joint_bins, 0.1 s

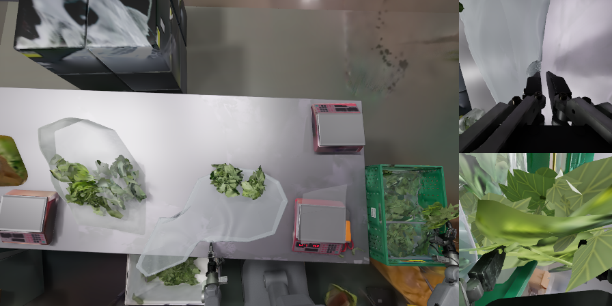R joints -119 12 85 50 -17 33 -8, 445 -901 142, 87 -27 -40, 43 4 90, 87. L joints 90 50 11 -124 -33 -4 -40, 399 472 21, 74 2 -67, -67 -2 -74, 10. Camera 780 316 1458, 13 -1 -99, -9 -100 0

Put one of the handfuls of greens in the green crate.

128 128 128 129 127 126 127 235 128 128 128 128 128 128 128 0
